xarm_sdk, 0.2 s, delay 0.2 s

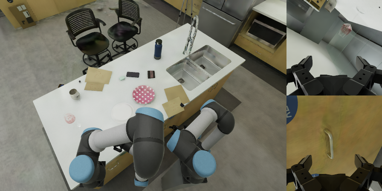R 435 -298 -206, 36 77 -52, -48 -33 -82, 85. L 238 204 257, 54 84 -2, -69 43 -59, 85. Camera -127 4 1338, 55 -2 -84, -4 -100 0
right.set_servo_cartesian([435.3, -298.0, -206.3, -122.5, 14.4, -34.2])
right.set_gripper_position(850)
left.set_servo_cartesian([238.1, 203.7, 256.8, -92.0, 53.7, -34.3])
left.set_gripper_position(850)

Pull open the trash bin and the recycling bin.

right.set_servo_cartesian([435.2, -297.8, -206.4, -122.5, 14.4, -34.1])
left.set_servo_cartesian([176.0, 157.8, 123.4, -102.7, 36.1, -43.5])
